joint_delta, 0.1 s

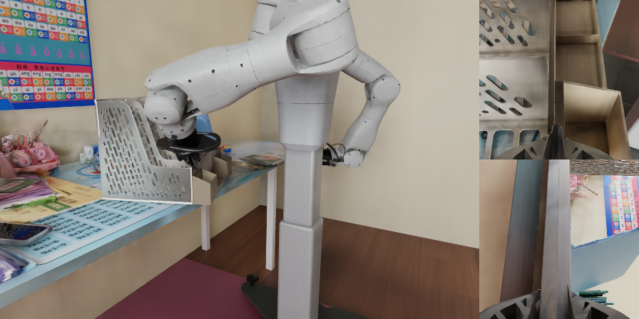R joints 34 57 -89 -76 -96 -19 -76, 121 -246 14, 79 61 0, -1 0 100, 12. L joints 163 -46 -140 -116 -20 -6 -70, 165 323 99, 25 -63 -73, -93 -37 0, 4. Camera -359 982 306, 49 -84 -22, -86 -51 0

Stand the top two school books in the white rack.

R407474564393542482533488 L500500500500500500500496
